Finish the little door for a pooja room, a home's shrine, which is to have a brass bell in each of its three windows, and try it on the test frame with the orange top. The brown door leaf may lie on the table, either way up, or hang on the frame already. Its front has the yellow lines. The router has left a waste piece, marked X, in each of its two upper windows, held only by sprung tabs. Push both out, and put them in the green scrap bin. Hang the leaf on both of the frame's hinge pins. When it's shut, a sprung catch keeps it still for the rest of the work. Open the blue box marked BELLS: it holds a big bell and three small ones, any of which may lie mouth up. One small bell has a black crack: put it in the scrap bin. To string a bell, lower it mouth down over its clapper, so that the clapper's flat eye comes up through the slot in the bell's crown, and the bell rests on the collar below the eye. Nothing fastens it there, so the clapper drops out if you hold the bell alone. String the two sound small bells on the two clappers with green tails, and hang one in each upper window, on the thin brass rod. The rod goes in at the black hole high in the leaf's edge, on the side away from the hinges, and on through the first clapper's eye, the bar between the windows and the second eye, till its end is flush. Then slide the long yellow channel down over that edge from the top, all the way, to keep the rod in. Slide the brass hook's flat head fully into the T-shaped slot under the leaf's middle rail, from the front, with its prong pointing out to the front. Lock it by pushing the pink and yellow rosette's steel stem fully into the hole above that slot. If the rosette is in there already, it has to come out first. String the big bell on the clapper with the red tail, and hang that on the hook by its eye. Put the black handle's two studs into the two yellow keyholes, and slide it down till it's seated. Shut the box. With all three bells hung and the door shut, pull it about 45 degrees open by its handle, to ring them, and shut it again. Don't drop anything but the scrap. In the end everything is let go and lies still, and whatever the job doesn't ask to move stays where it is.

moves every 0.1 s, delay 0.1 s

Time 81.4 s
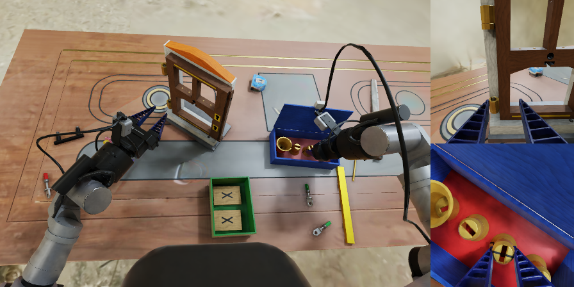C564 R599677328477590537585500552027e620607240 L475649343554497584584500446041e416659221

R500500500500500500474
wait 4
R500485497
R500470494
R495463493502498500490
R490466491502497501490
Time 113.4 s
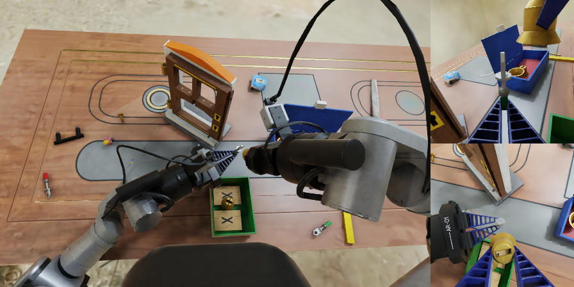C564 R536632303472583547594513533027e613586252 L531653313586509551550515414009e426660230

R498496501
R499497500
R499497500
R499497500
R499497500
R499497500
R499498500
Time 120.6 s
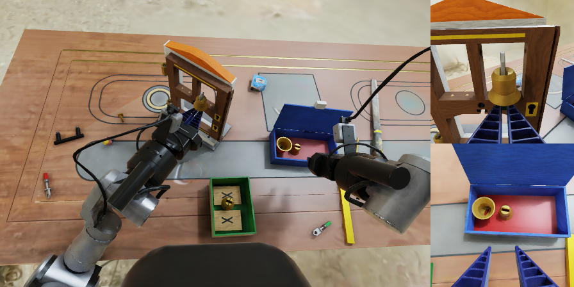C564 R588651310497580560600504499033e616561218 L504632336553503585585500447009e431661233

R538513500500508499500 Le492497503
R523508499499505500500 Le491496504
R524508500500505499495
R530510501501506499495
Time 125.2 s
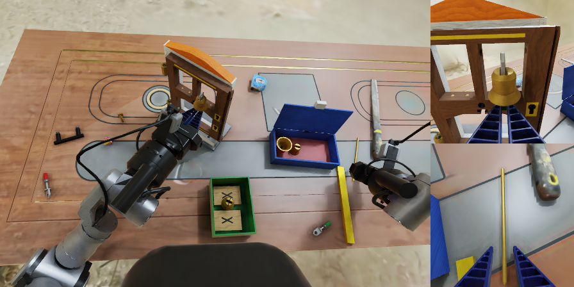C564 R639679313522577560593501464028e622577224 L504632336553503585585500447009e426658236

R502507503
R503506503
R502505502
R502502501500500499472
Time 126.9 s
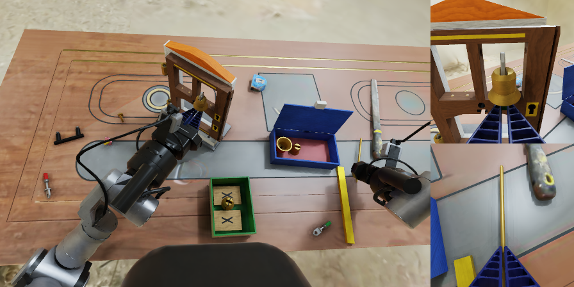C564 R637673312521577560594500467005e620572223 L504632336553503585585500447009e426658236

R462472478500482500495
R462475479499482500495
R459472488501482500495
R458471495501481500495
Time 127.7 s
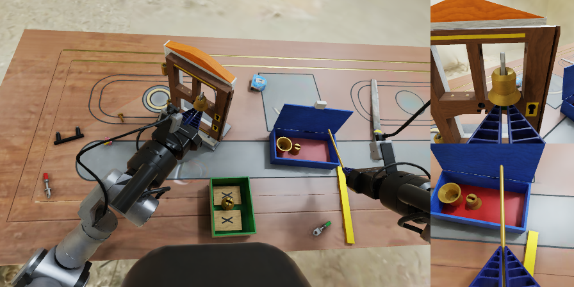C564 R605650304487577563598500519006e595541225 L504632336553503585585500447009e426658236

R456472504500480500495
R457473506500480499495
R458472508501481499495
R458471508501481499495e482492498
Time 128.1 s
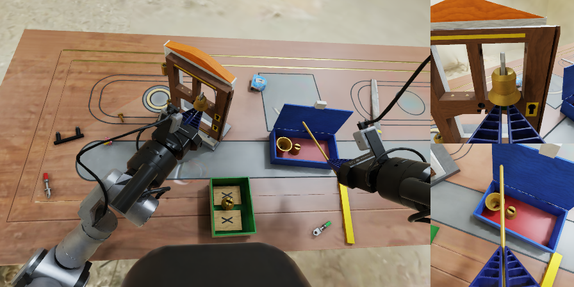C564 R587639305470577557589501545006e583534228 L504632336553503585585500447009e426658236

R458471508501480499495e486494497
R457470510501480500495
R457470509501480500495
R458471509501480499495
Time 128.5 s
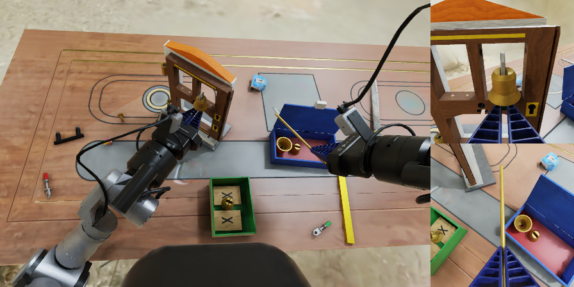C564 R570627308456576547573501568006e577532228 L504632336553503585585500447009e426658236

R459473509501482499495e500500501
R460475509501483499495e505502501
R470482509502488500495
R484492507501495500495
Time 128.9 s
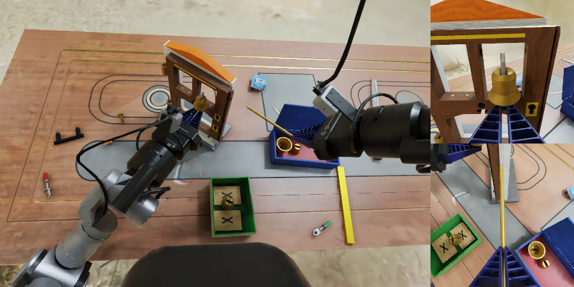C564 R557619311448576538559500581006e576532229 L504632336553503585585500447009e426658236

R491498504
R491498504e507502500
R491498503500498499495e510503499
R490496504
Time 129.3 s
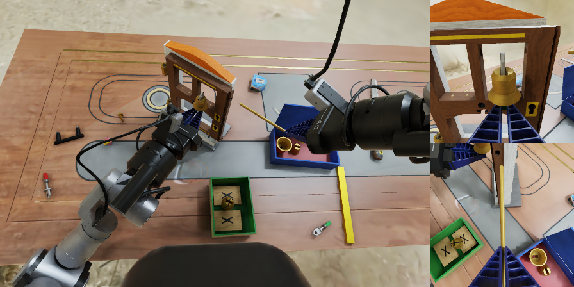C564 R553619312447577536557501582006e577533230 L504632336553503585585500447009e426658236

R491496505
R495498503
R497498501
R498498501
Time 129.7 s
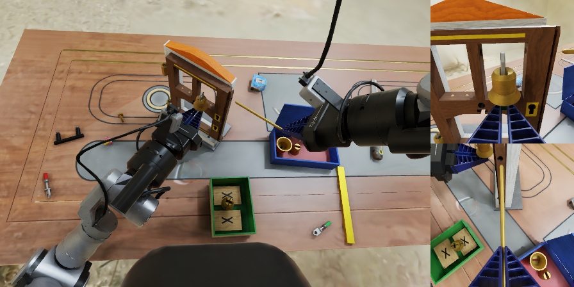C564 R552618313447577536556500583006e577533230 L504632336553503585585500447009e426658236

R498498501
R498498501
R498498501
R498498501
R498499500
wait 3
R498500500 L504500506
R497500501 L507500511
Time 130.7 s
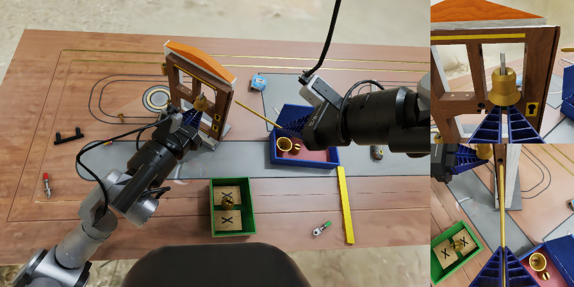C564 R551617313447577536556500583006e578533230 L505632337553503585585500447009e427658236

R498500501 L507500511
Re509503499 L506501508
R499500501e511503498 L505501506
R497499501 L505500506
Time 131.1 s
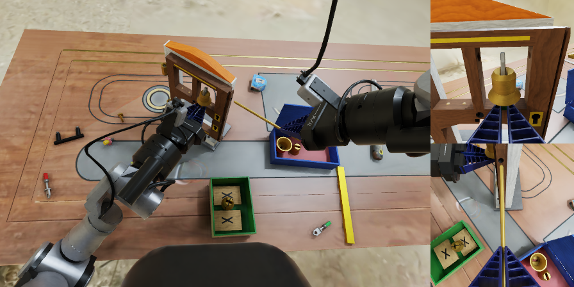C564 R551618313447577536556500583006e579533230 L507632340553503585585500447009e429657239

R498499501 L504500506
R499500501 L505500506
R498500501 L505500505
R499501501 L503499503e498496506
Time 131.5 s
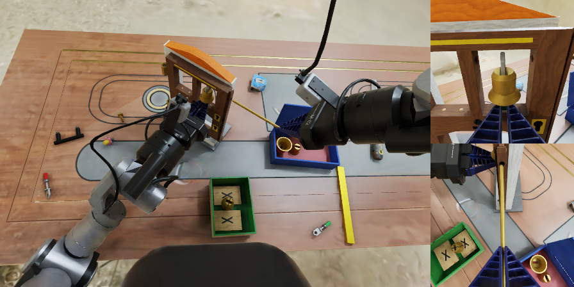C564 R550617314447577536555500583006e580533230 L508632343553503585585500447009e430657241

Re505502500 Le496497504
Re505502499
hold
hold
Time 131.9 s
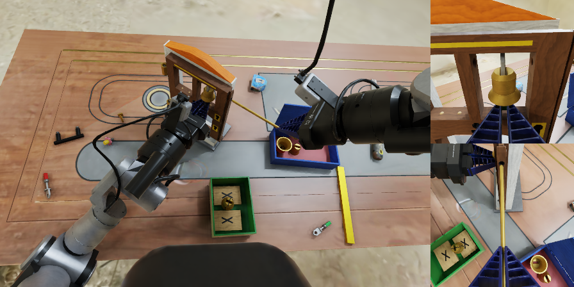C564 R550618314447577536556500583006e581534230 L509632343553503585585500447009e430656242

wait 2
R500499500
R500498500
R498499501
R496500503
R496500503e504502502
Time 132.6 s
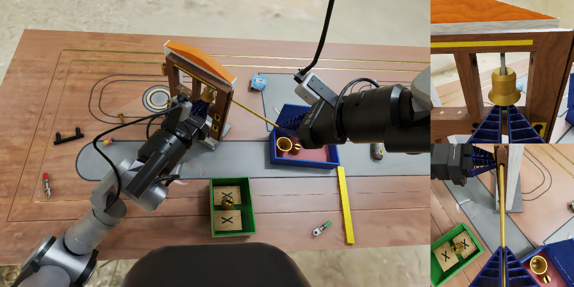C564 R549617314447577536555500583006e581534230 L509632343553503585585500447009e430656242

R496500504501499501495e505503502
R495499504
R496500504
R497499502
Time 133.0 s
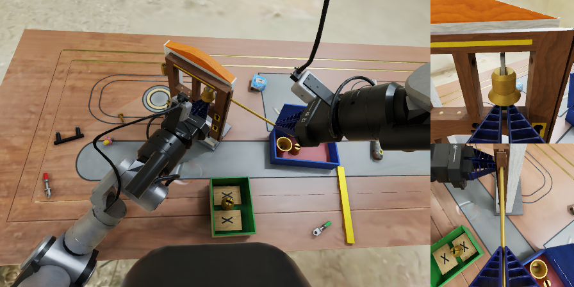C564 R547617316446576536555500584006e581534231 L509632343553503585585500447009e430656242

R499499501
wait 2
R493500505500500500509
R486499509
R483499511
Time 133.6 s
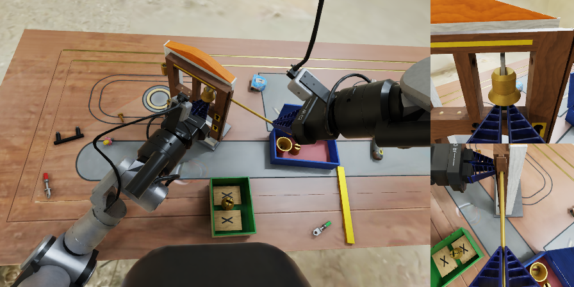C564 R545617317446576536555500584006e580534232 L509632343553503585585500447009e430656242

R484500511
R484501510
R484500510e498503509
R484500511e499503509
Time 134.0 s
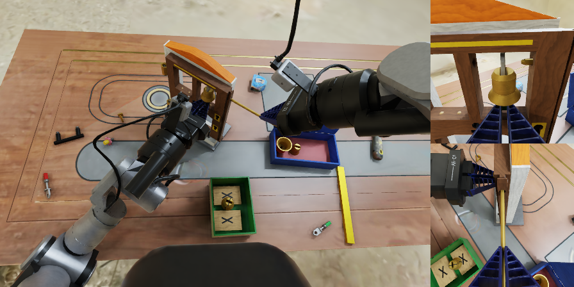C564 R538617322446576536555500584006e576535237 L509632343553503585585500447009e430656242

R483500511
R490500506
R491500505
R490500506
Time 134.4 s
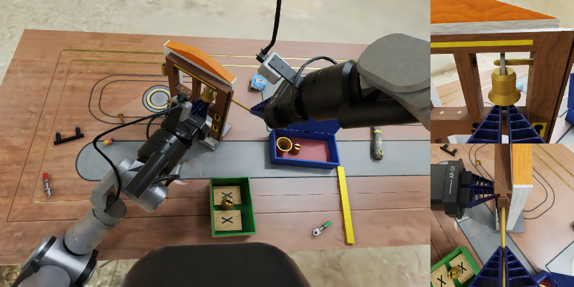C564 R533617325446576536555499584006e575535240 L509632343553503585585500447009e430656242

R490500506e501503506
R495500504e506503503
R495500504
R494500504
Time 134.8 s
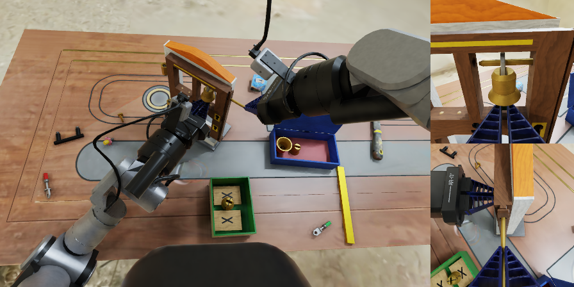C564 R530617327446576536555500584006e575536242 L509632343553503585585500447009e430656242

R494500504
R494500504
R493500504
R494500503e505503503
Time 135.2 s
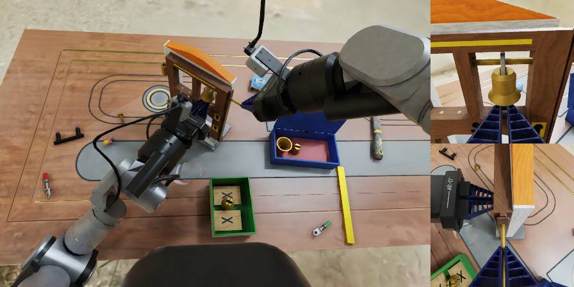C564 R528617329446576536555499584006e574537243 L509632343553503585585500447009e430656242

R497500501e507502501
hold
hold
hold
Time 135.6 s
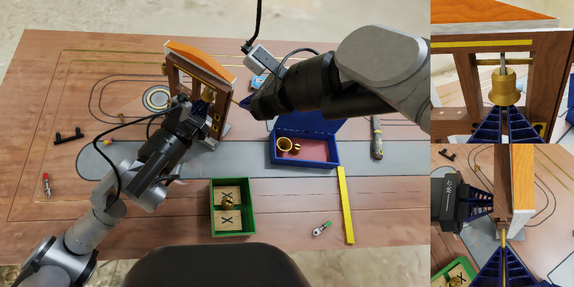C564 R527617329446576536555500584006e575537244 L509632343553503585585500447009e430656242

R499500500501500500515 L500501500500500500514
R499500500500500500515 L500501500500500500509
R500500499500500500509 L500501500500500500506
hold
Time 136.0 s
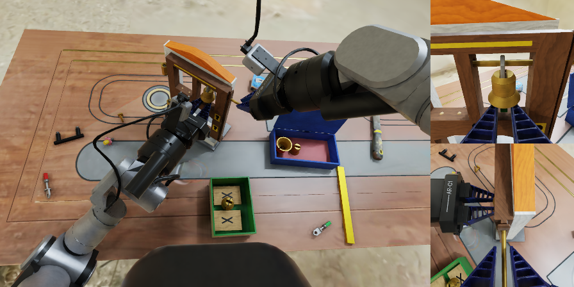C564 R527616329446576536555499584020e575537243 L509632343553503585585500447018e429656242

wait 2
R511493493499502500500 L495500492
R521484485498503500500 L490499483
R520486488498503500500 L490500485
R521494485497506500500 L491499488
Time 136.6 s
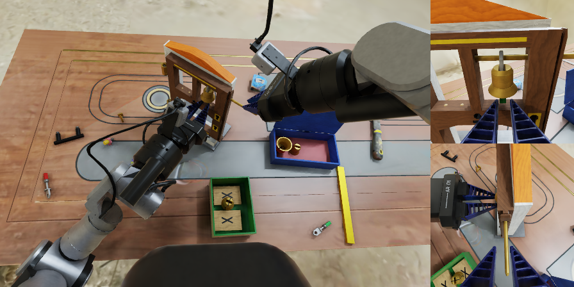C564 R531611325446576537557500582020e577535237 L507632338554503584584500446018e427657239

R527499478495509499500 L490499487
R530499475494511499500 L489499485
R519500485496507500500e510499484 L493499491
R519501485496506500500e511500485 L497499498
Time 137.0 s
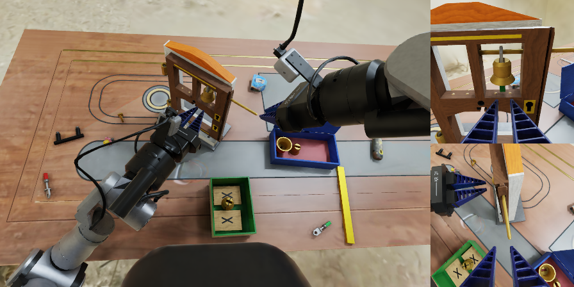C564 R540610317451579538566505575020e579533229 L503632333553503585585501447018e424658235

R523501478495509500500
R528501475494511500500
R529504475493512500500
R529506476492514500500
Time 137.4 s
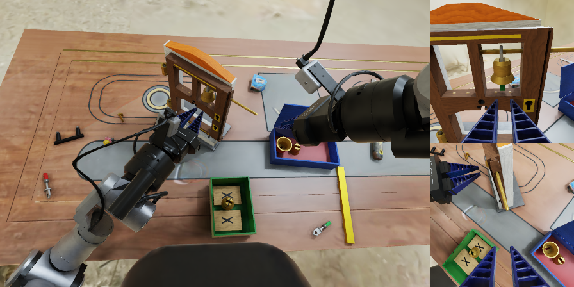C564 R548610309455581538574510566020e581532222 L503632333553503585585500447018e424658235

R521506482494510500500
R521507482494510500506e504500486
R525509478493513500506e503500483
R519507483495510500500
